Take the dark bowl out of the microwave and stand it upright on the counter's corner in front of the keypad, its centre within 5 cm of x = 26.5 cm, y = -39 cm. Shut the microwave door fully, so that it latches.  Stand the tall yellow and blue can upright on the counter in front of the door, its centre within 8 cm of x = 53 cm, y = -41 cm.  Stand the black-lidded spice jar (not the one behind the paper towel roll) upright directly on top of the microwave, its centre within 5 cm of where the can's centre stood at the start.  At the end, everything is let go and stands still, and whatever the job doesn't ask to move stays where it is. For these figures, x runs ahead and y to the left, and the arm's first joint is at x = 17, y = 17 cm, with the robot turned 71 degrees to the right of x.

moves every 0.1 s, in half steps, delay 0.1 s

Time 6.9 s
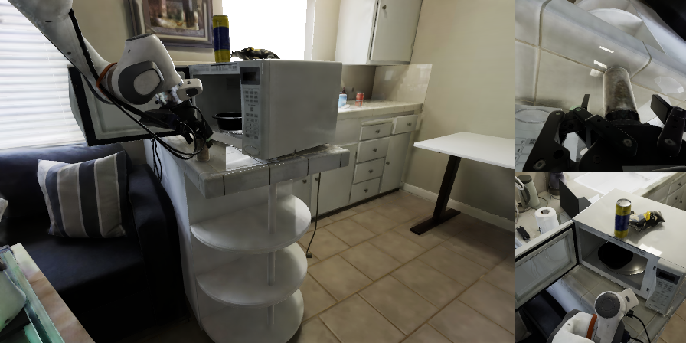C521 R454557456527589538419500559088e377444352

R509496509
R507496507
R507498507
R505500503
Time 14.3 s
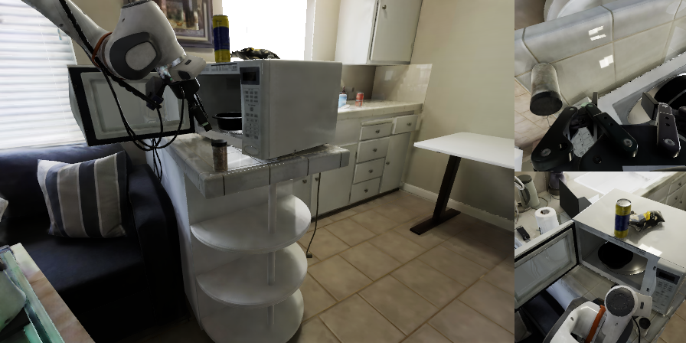C521 R460537455530584546472461588067e371442345

R473484610531536528500
R473484610531536528500
R471484610529534528500
R471484610529534528500
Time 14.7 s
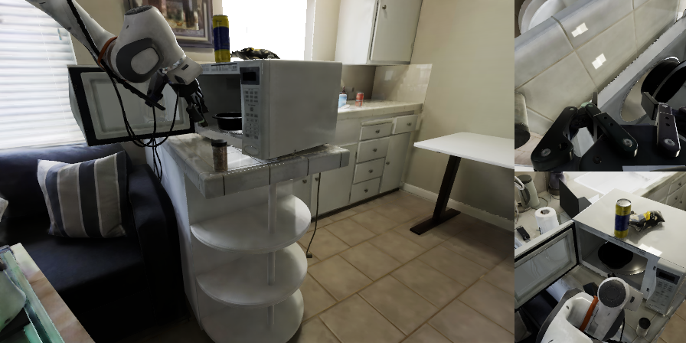C521 R457536469529580553493447584067e374443350

R472486604529532528500
R475488595526528524500
R479488582522524523500
R483490561515516518500
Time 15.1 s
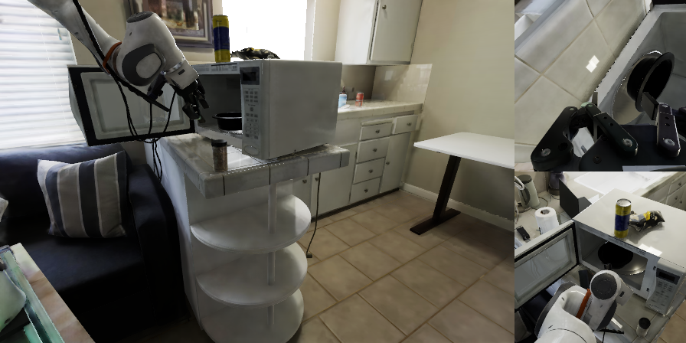C521 R454534481529576558511437577067e377444356

R486490553514514514500
R485488547512512512500
R483490545512512512500
R481490544510510513500
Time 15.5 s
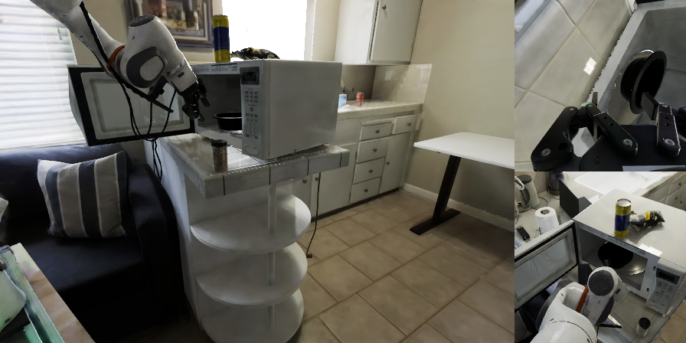C521 R453534487529574561519434572067e379446359

R482490539510508511500
R484490539510508511500
R484490537510508511500
R484492537510508511500
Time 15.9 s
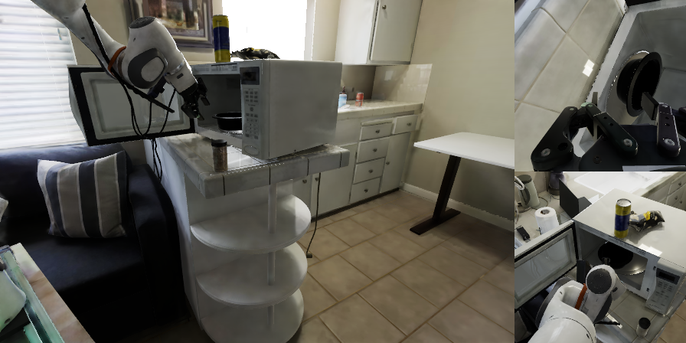C521 R452533490529573562524432569067e380446361

R485492531507506509500
R484494525505504507500
R485492521505502505500
R487492518503502506500
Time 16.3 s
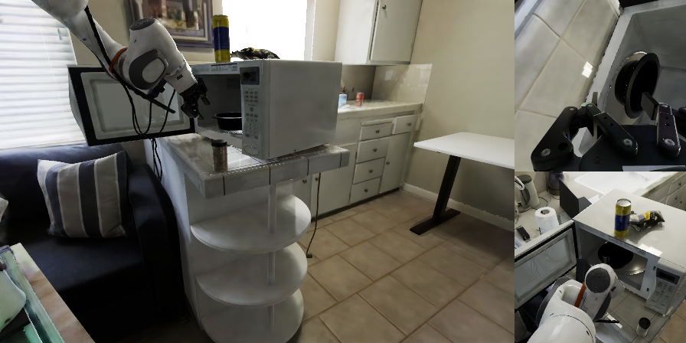C521 R452533492529572563526431567067e380447362

R487492518503502506500
R487492518503502506500
R488494514
R491498509
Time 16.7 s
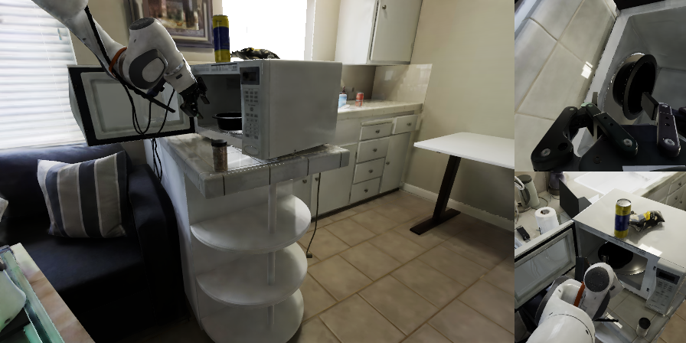C521 R451532493528572564527430566067e380447362

R496500503
hold
hold
hold
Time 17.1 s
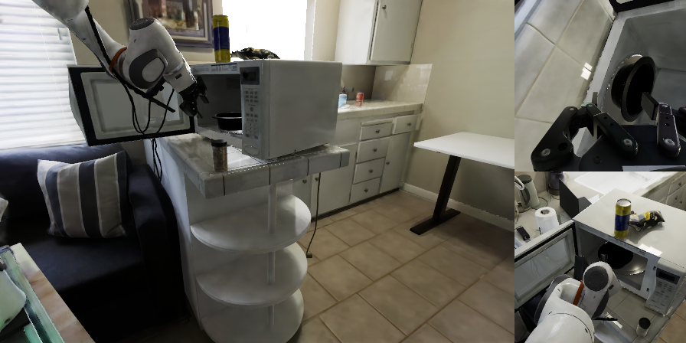C521 R450532494528572564528430566067e380447363

hold
R514512514
R531524530496500503500
R547534543494502503500
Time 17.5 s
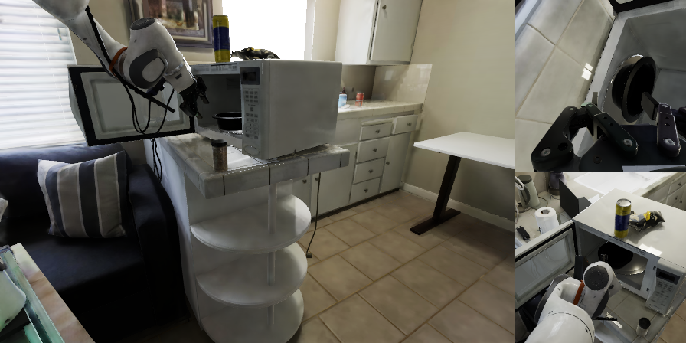C521 R450533495527572564529431566067e381447364

R561542551492504501500
R551532541494504499500
R547530541496504499500
R540526538496506499500
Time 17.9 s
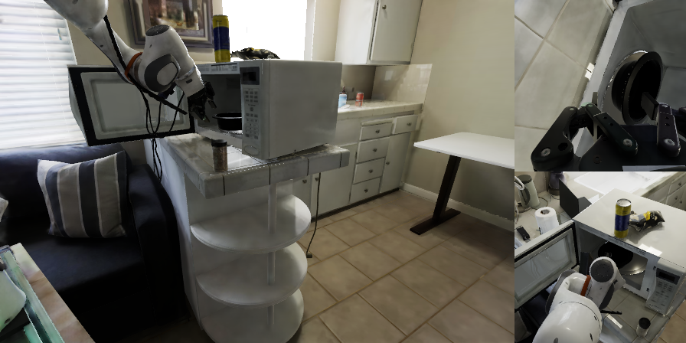C521 R457538501527574561531433567067e386451370

R538522537496506499500
R530516526496504499500
R528514522496504499500
R527512518496504499500
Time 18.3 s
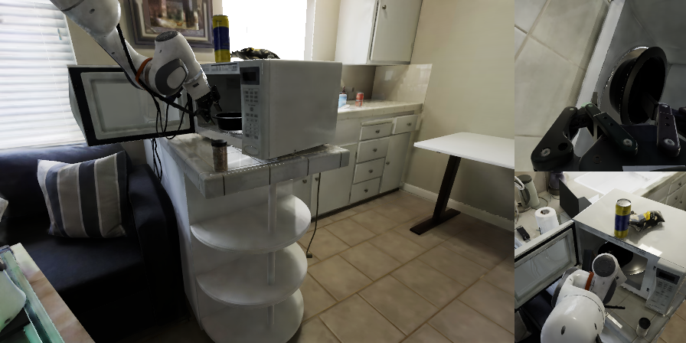C521 R461541505527575560534434567067e389454376

R525510516496504499500
R525510516495504497500
R523510515497504496500
R522510513497504496500
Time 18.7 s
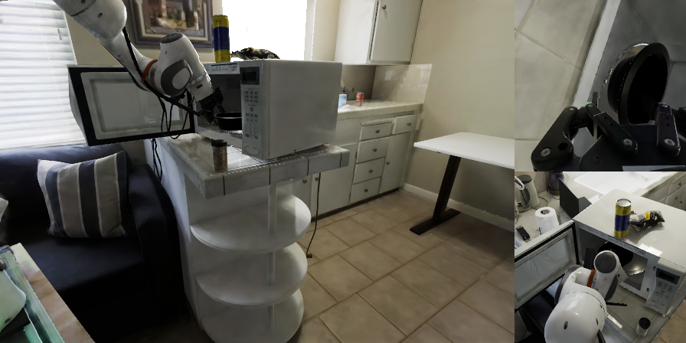C521 R463542508528576559535435567067e390456378

R522510513497504496500
R520508509495504497500
R515504506
R511502502
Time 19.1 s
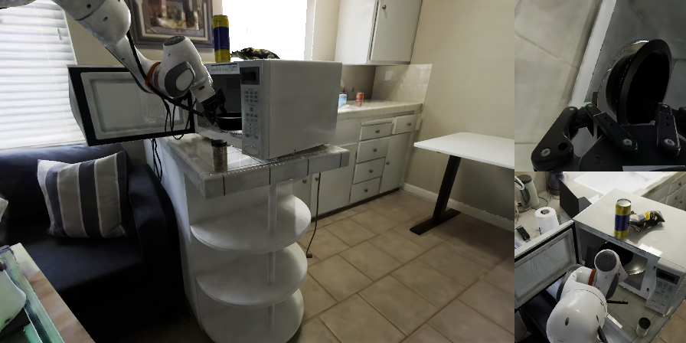C521 R465544509529576558536435567067e391458381

R510500500
R508500499
R508500499
R504502499
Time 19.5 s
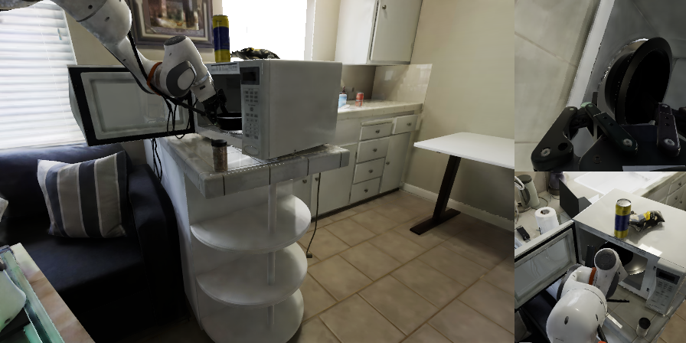C521 R466544510530577557536436568067e391458381

hold
hold
hold
hold
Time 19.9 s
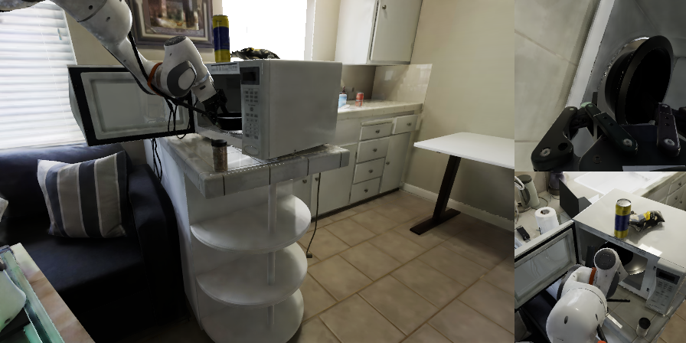C521 R466544510530577556536436568067e391458382

hold
R500498500502500500460
R500498500502500500460
R500498500502500500460
R500498500502500500460
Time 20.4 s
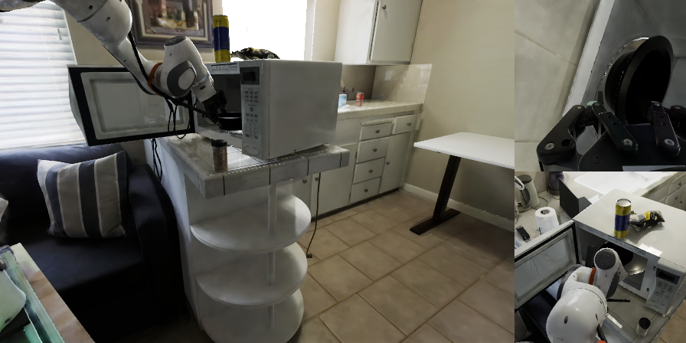C521 R466544510530577556536436568048e391458382

R500498500502500500460
R500498500502500500468
R500498500502500500478
R500500498500500500486
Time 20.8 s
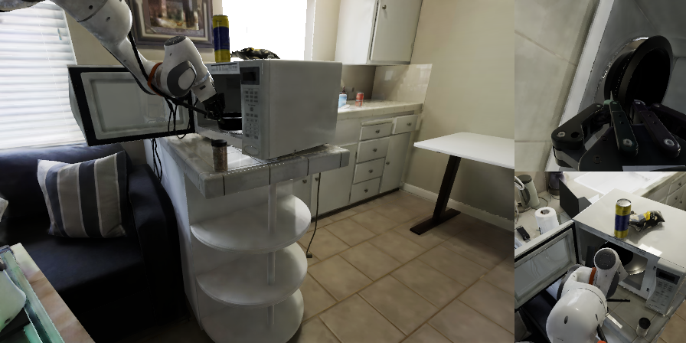C521 R466544510530577556536436568014e391458382

R500500498500500500487
R500500498500500500487
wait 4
R492474489
R486450478500502500490
R469446454
R451450431
R435464409
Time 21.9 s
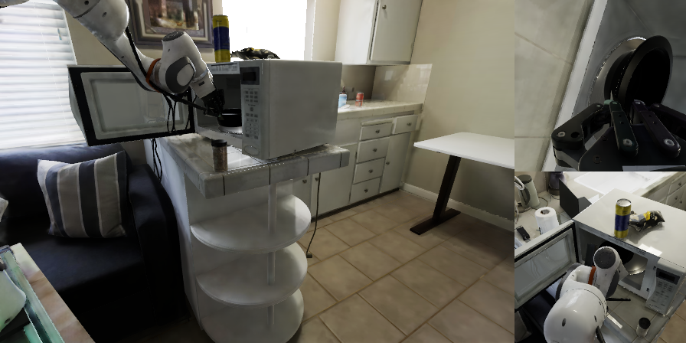C521 R466539509531576558536435567014e389456379

R443476420
R440482416
R440484412
R435486407
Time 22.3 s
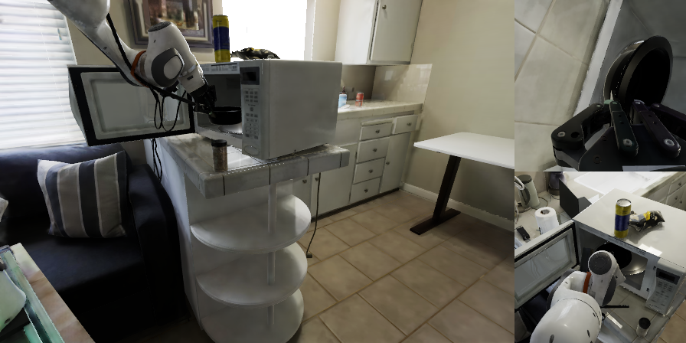C521 R458536499531577556537436567014e384451371

R443486418500498500490
R440484416
R438482415
R433482409
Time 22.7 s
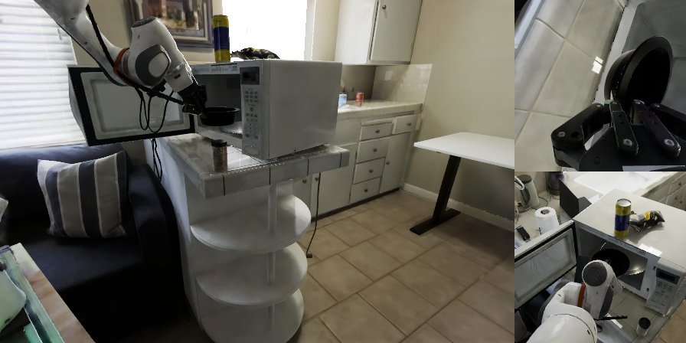C521 R451535489530577556537436568014e379446361

R443482422
R443478418
R442472414
R439468408
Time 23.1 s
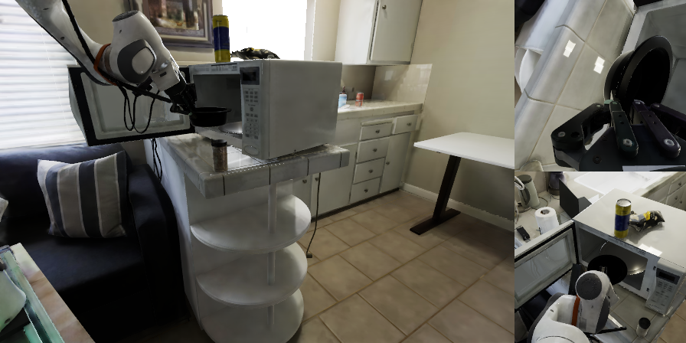C521 R444534479530577556537436568014e374443351

R449472421
R451450405
R452432386500504500490
R466402376498508500490
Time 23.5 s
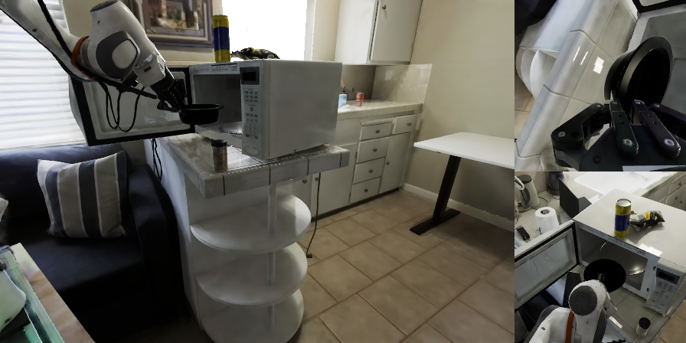C521 R438529469530576557536435567014e368442338

R479380370498512498490
R497364377498516498490
R509360387498518498490
R518360396498518498490
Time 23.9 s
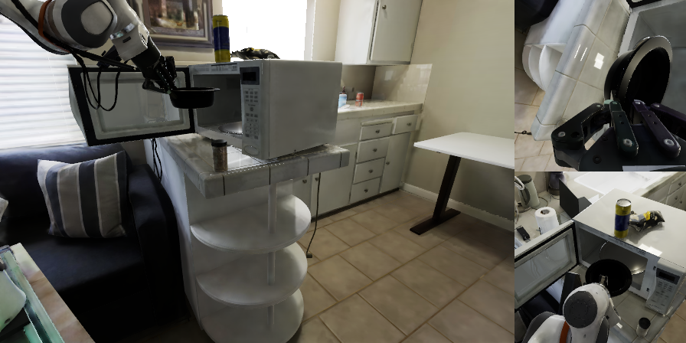C521 R437512454533576556540435564014e358445320

R526360407496518499490
R531358414496518499490
R534358418496518499490
R536358419494518499490
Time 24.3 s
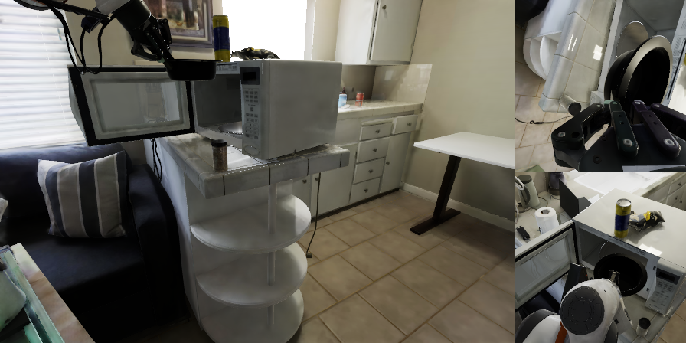C521 R441491440538575554545434560014e349450309

R536360419494518501490
R527402443494514501490
R517442465494510501490
R510480484494504501490
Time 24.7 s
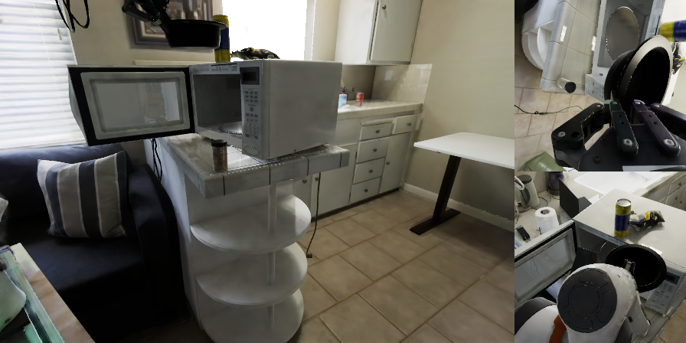C521 R446472430542575551549434556014e345452307

R505496491494504501490
R505500493494502501490
R505500493494502501490
R505496495
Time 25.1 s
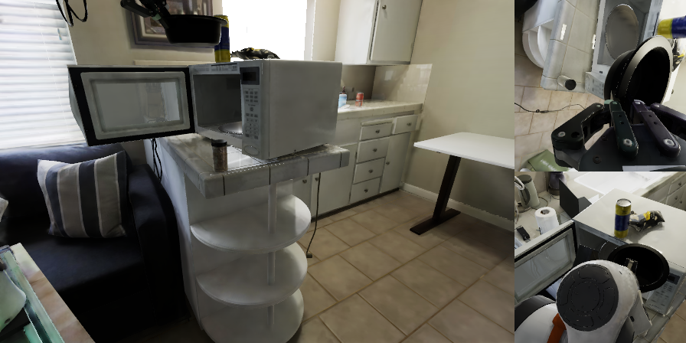C521 R446471429543576550550435557014e345452307

R506496499
R504496501
hold
hold
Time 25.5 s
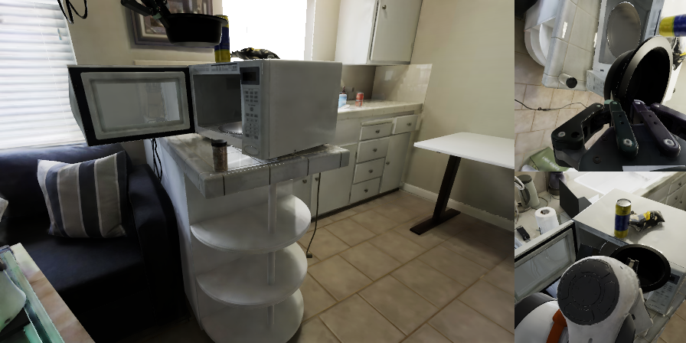C521 R446471429543577548551436557014e345451308

hold
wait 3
R524500512500502500490
R550500524500504500490
R575500539502506500490
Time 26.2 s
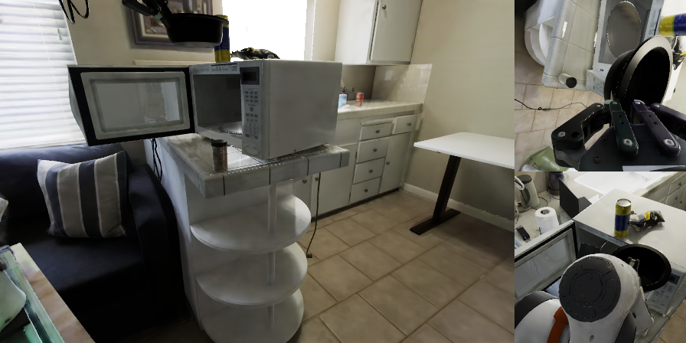C521 R448471429543577548551436557014e346451309

R591500548502506500490
R600498557502506500490
R602498559504506497490
R603494561504506497490
